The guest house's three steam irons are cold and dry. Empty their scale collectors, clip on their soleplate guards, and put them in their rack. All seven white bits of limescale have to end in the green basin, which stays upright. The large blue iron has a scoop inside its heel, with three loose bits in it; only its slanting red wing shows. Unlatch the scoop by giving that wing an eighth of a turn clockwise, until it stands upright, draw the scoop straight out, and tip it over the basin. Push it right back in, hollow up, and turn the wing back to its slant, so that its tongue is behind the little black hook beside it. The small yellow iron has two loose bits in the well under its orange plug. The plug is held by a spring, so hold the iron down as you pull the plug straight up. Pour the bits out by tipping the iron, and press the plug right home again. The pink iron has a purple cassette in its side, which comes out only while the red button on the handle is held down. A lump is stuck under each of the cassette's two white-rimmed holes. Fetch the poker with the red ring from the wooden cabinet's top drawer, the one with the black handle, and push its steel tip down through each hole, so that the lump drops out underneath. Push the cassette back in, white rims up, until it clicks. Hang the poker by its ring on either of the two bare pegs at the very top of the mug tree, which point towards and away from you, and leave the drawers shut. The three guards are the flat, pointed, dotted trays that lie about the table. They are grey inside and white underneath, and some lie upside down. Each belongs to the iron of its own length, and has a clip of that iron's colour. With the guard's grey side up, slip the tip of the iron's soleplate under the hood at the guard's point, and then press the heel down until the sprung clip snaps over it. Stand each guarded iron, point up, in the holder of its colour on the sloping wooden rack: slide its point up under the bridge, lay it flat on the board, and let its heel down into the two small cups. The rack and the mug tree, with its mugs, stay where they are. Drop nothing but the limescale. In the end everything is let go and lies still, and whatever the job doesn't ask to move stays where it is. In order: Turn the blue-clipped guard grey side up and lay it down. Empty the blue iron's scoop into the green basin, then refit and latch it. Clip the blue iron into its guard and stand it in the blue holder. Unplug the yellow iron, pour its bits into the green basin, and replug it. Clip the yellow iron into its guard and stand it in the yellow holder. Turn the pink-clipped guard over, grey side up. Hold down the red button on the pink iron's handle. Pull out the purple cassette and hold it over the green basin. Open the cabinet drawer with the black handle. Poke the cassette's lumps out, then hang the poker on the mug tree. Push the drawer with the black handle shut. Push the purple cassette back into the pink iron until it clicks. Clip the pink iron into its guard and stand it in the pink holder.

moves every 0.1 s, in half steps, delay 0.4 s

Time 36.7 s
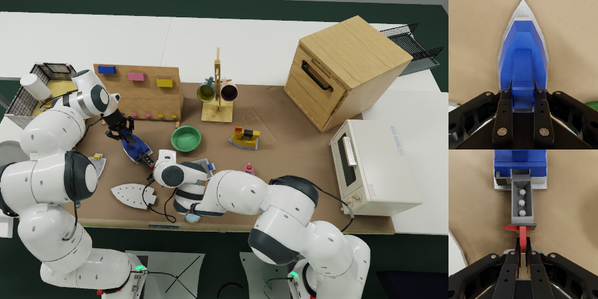C561 R428757361461582542572498570009e540652283 L394747394524594476571500571025e397638300

R507492484 L503514490
R505492486 L503514490
R503492488500496504492 L503514490
R503492490500496504492 L503514490
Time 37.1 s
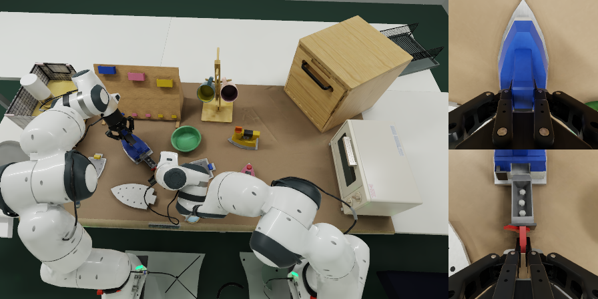C561 R430757359461582542572498569009e541650282 L394747394524594476571500571025e397638300

R501492490500496504492 L503514490
R501492490 L503514490
R502496494 L503514490
R502498496 L503514490
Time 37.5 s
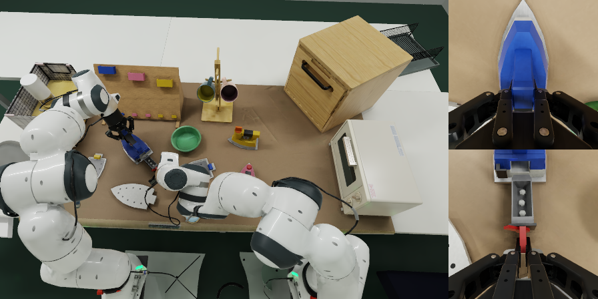C561 R431757358461582542572498569009e541650281 L394747394524594476571500571025e397638300

L503514490
L503514490
L503514490
L503514490
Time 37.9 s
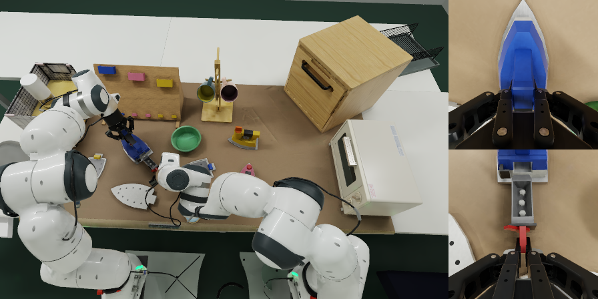C561 R431756357460581542571500570009e542649281 L394747394524594476571500571025e397638300

L503514490
R502486498 L503514490
R507472492 L503514490
R520442497500500498492 L503514490
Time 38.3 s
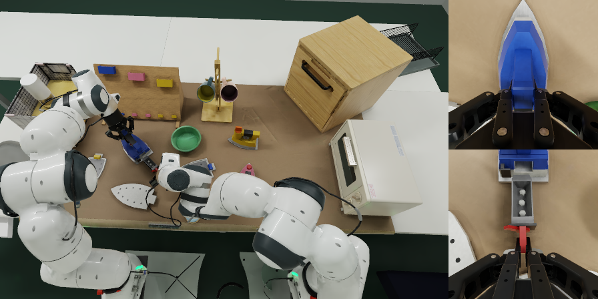C561 R431756357459581541571499571009e542649281 L394747394524594476571500571025e397638300

R536418504500498496492 L503514490
R577422539501496484492 L503514490
R615434572500494472492 L503514490
R640448596503492460492 L503514490
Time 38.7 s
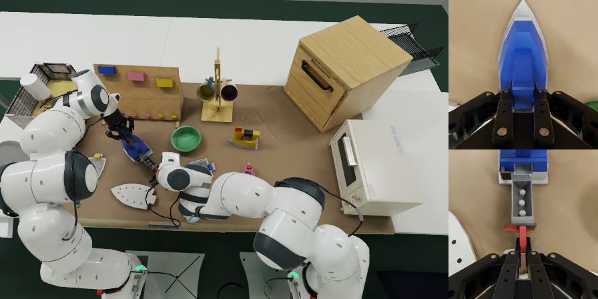C561 R431755357459581541571500571009e542648281 L394747394524594476571500571025e397638300

R647456604503490452492 L503514490
R645460602504490444492 L503514490
R638460600504490438492 L503514490
R622458599507486434492 L503514490
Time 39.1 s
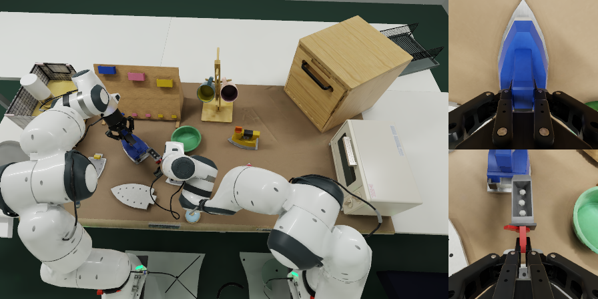C561 R441742364463583542569493573009e551642281 L394747394524594476571500571025e397638300

R613458604509484430492 L503514490
R576464591519468433492 L503514490
R539472579524454436492 L503514490
R510482565526446438492 L503514490
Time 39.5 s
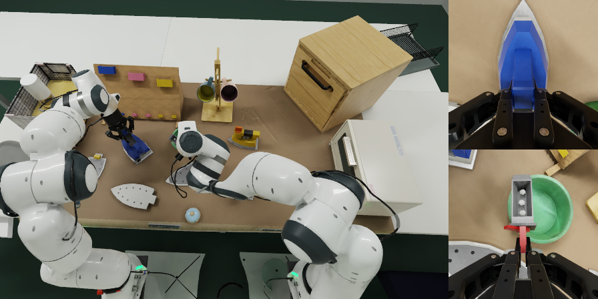C561 R464737380485589543560474576009e558638282 L394747394524594476571500571025e397638300

R496488556528444438492 L503514490
R485488545532452438492 L503514490
R481486537538458438492 L503514490
R476486526544468439492 L503514490
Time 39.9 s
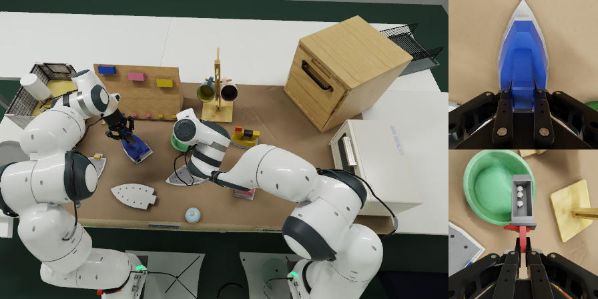C561 R477730391505587550533451581009e559638283 L394747394524594476571500571025e397638300

R473486518548476439492 L503514490
R469490512552486441492 L503514490
R463492508556492446492 L503514490
R460494505558498450492 L503514490
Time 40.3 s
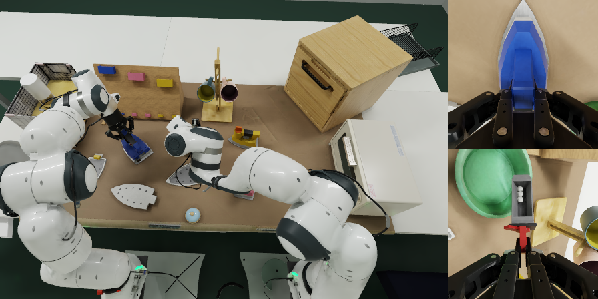C561 R477729395514575565493435576009e555640283 L394747394524594476571500571025e397638300

R456494503557502452492 L503514490
R456494505555504458492 L503514490
R454492505553506462492 L503514490
R457490509546506469492 L503514490
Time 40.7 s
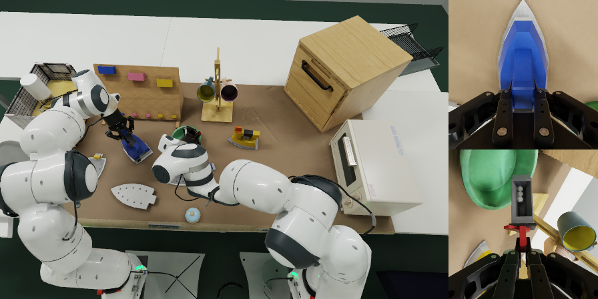C561 R475730393526553581463428559009e548644280 L394747394524594476571500571025e397638300

R459488511542506475492 L503514490
R463486514533504484492 L503514490
R469484514527502490492 L503514490
R473480516520500495492 L503514490
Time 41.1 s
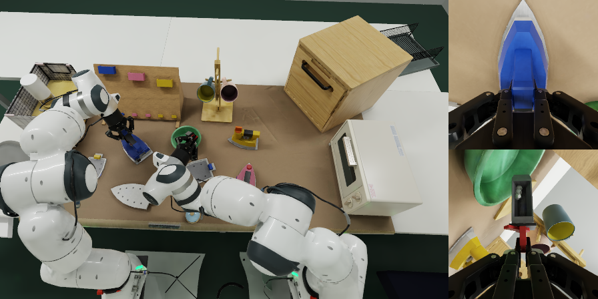C561 R472731390535530589446428545009e538651278 L394747394524594476571500571025e397638300

R477478514518500499492 L503514490
R481478515516500501492 L503514490
R481480513514500501492 L503514490
R481482511514500501492 L503514490
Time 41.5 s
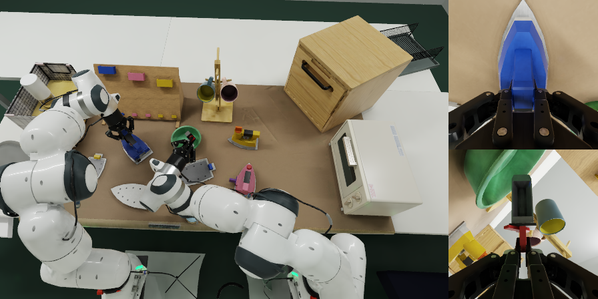C561 R469732389540513591438431537009e530659277 L394747394524594476571500571025e397638300

R483488509512500501492 L503514490
R489490507504498506492 L503514490
R499492508497498512492 L503514490
R511480515482496523492 L503514490
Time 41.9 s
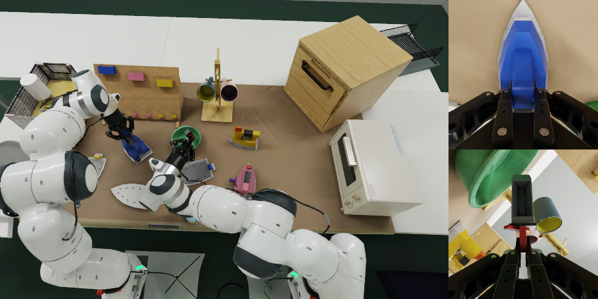C561 R468731390540510591438430535009e529661277 L394747394524594476571500571025e397638300

R521470519472494534492 L503514490
R525464516455496549492 L503514490
R528462502442498560492 L503514490
R512474471433502568492 L503514490
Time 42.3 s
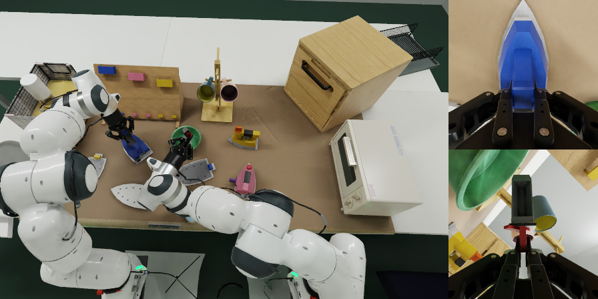C561 R466729391539508592439428533009e529661278 L394747394524594476571500571025e397638300

R492486443431506569492 L503514490
R471502420431510569492 L503514490
R458512411435514568492 L503514490
R450520408439518570492 L503514490
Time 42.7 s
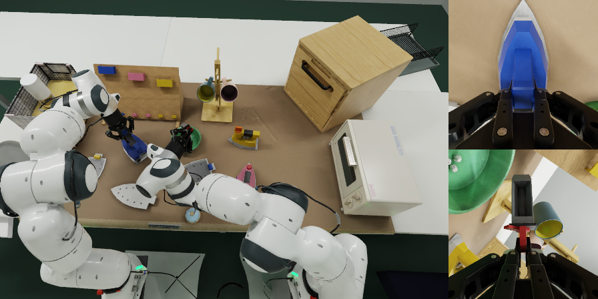C561 R467725396536531588456423545009e536654280 L394747394524594476571500571025e397638300

R444522412441524572492 L503514490
R438524412445530576492 L503514490
R434524411449534579492 L503514490
R430532405458542581492 L503514490
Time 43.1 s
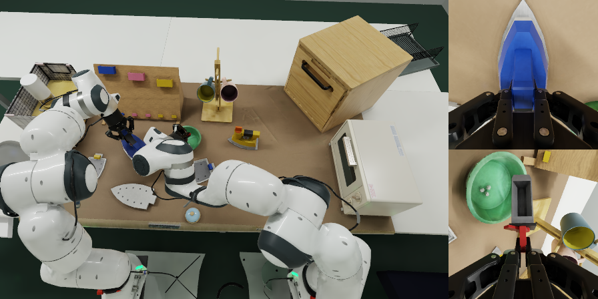C561 R464725387525568569488432572009e545646282 L394747394524594476571500571025e397638300

R429540395462548584492 L503514490
R432554385474554586492 L503514490
R434564377482556587492 L503514490
R448572388491552578492 L503514490
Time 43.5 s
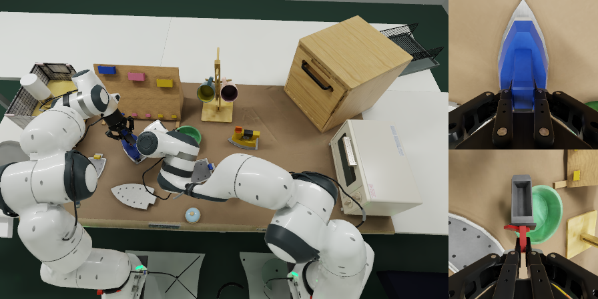C561 R455730377508588547517452586009e549645284 L394747394524594476571500571025e397638300

R461578399495544566492 L503514490
R476570438499530544492 L503514490
R482566473498516526492 L503514490
R478540506499508516492 L503514490
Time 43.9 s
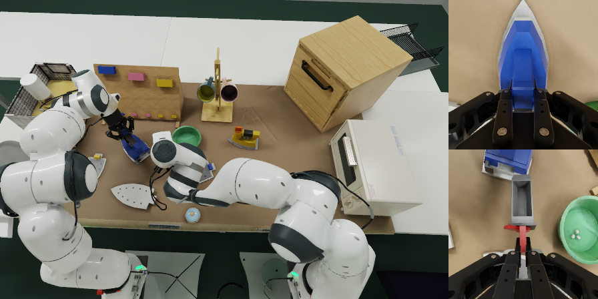C561 R439742363476590536557483580009e550644283 L394747394524594476571500571025e397638300

R472516526501504512492 L503514490
R468494532501502510492 L503514490
R466484528501500508492 L503514490
R471482520499500508492 L503514490
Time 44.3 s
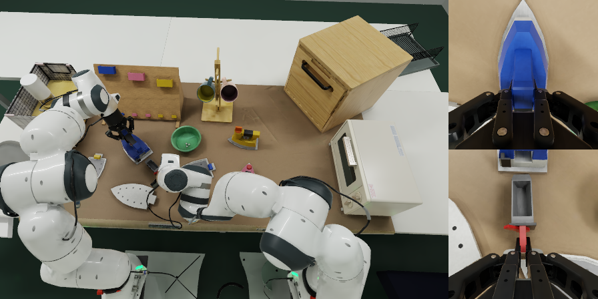C561 R434755353464585540571497571009e545646281 L394747394524594476571500571025e397638300

R477484516500500506492 L503514490
R485486509 L503514490
R490488503 L503514490
R494488500 L503514490
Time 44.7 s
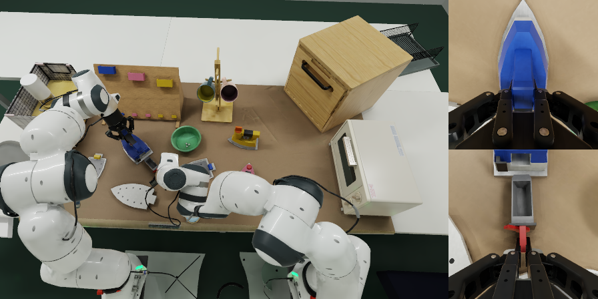C561 R431758357463583541572497570009e542650283 L394747394524594476571500571025e397638300

R496486498 L503514490
R498486498 L503514490
R498486496 L503514490
R500488496 L503514490
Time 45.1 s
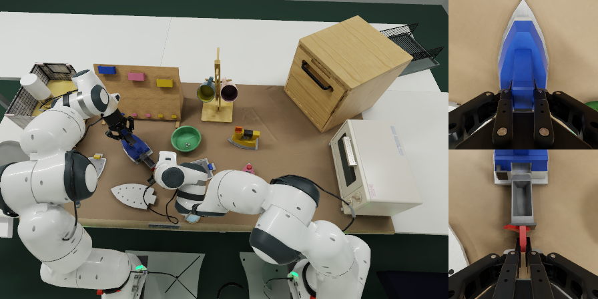C561 R429758359462583542572497570009e540651284 L394747394524594476571500571025e397638300

R502490496 L503514490
R504492496 L503514490
R504492496 L503514490
R506494496 L503514490
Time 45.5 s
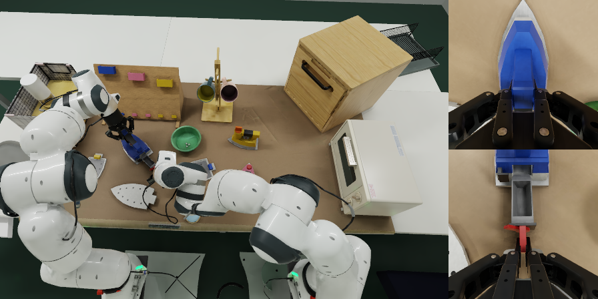C561 R428757359462583541572498570009e541652284 L394747394524594476571500571025e397638300

R506496496 L503514490
R506500496 L503514490
R508502495 L503514490
R506502496 L503514490
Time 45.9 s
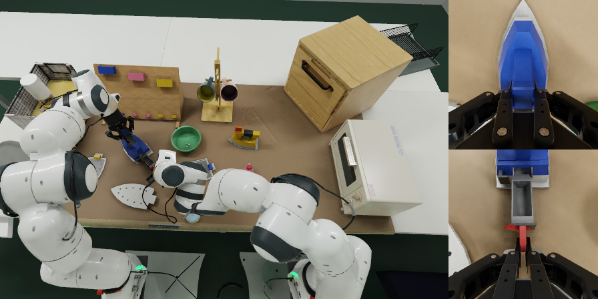C561 R428756359461583541572499570009e541651285 L394747394524594476571500571025e397638300

R504502496 L503514490
L503514490
L503514490
L503514490
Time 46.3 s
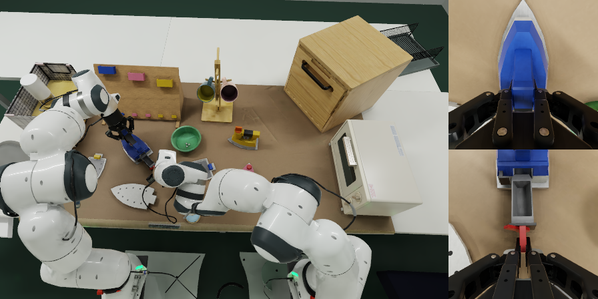C561 R428756359461583541572499570009e541651284 L394747394524594476571500571025e397638300

L503514490
L503514490
R496500504 L503514490
R491500507 L503514490
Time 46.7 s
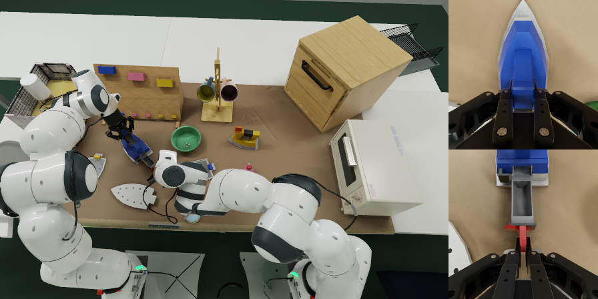C561 R429756359461583541572499570009e542651284 L394747394524594476571500571025e397638300

R489498509 L503514490
R487498513 L503514490
R487498513 L503514490
R487500513 L503514490
R487502511 L503514490
R489502511 L503514490
R487504511 L503514490
R487504513 L503514490
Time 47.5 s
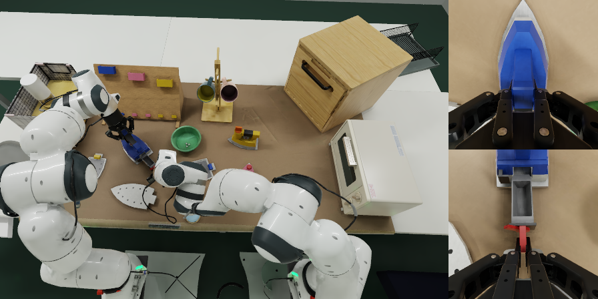C561 R429756359461583540572499570009e542651284 L394747394524594476571500571025e397638300

R485504513 L503514490
R485506511 L503514490
R487508509 L503514490
R487508509 L503514490
R485508511 L503514490
R483508515 L503514490
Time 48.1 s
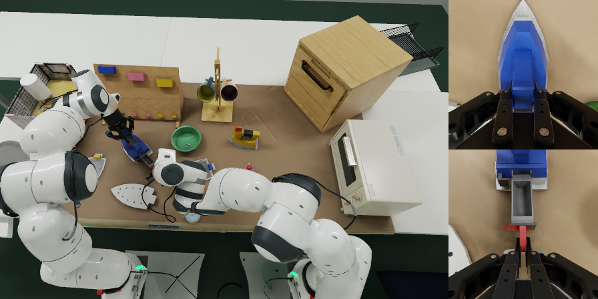C561 R428755360462583541572499570009e542651285 L394747394524594476571500571025e397638300

R483508517 L503514490
R481508519 L503514490
R483510515 L503514490
R485510511 L503514490
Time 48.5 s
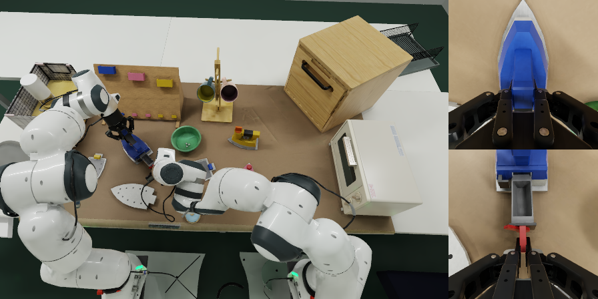C561 R427755361462583541572499570009e541651285 L394747394524594476571500571025e397638300

R487508507 L503514490
R490508505 L503514490
R492508505 L503514490
R492506505 L503514490
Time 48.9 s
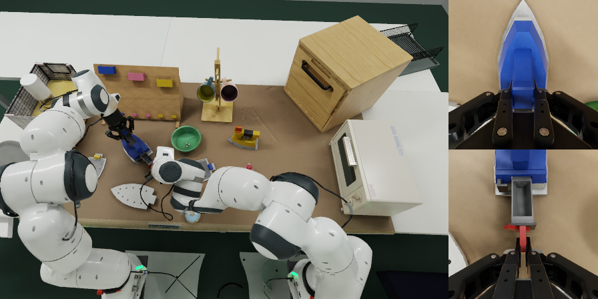C561 R426755362462583541572499570009e541652286 L394747394524594476571500571025e397638300

R494506504 L503514490
R496502502 L503514490
L503514490
L503514490
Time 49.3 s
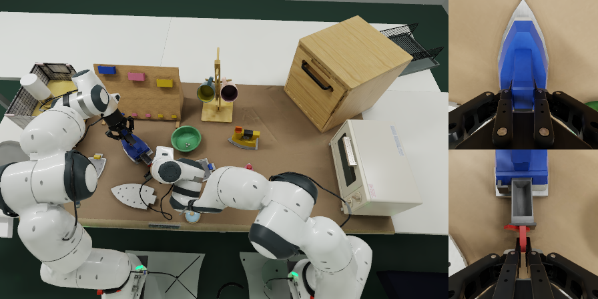C561 R426756362462583541572499570009e540653286 L394747394524594476571500571025e397638300

L503514490
R496502504 L503514490
R489502509 L503514490
R481502517 L503514490
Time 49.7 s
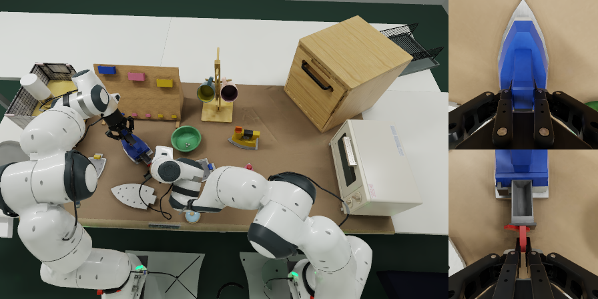C561 R425756363461583541572499570009e540654287 L394747394524594476571500571025e397638300

R472502524 L503514490
R466502532 L503514490
R461502537 L503514490
R459502539 L503514490
R459502537 L503514490
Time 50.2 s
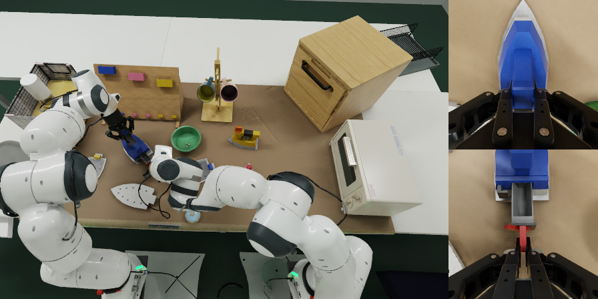C561 R424756364461583541572499570009e539655288 L394747394524594476571500571025e397638300

R470502528 L503514490
R472500526 L503514490
R476500522 L503514490
R479500519 L503514490
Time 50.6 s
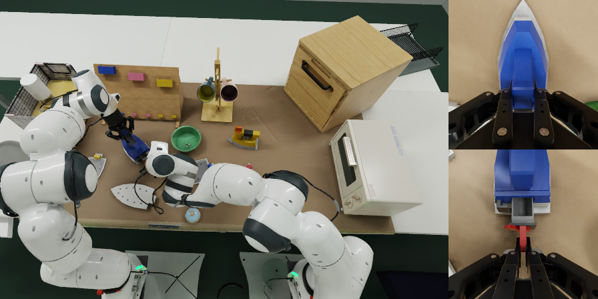C561 R420756368461583540572499570009e537659290 L394747394524594476571500571025e397638300

R481500519 L503514490
R483500517 L503514490
R483500517 L503514490
R483500515 L503514490
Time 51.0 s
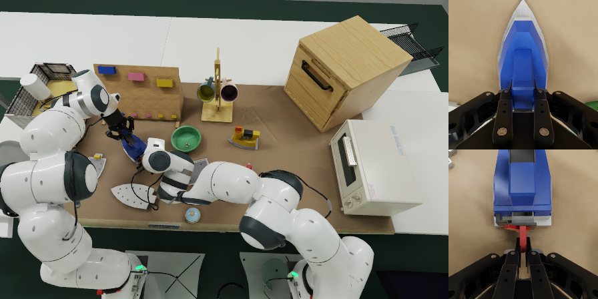C561 R415756372461583540572500570009e535664293 L394747394524594476571500571025e397638300

R483500515 L503514490
R487500511 L503514490
R487502511 L503514490
R487500511 L505514490
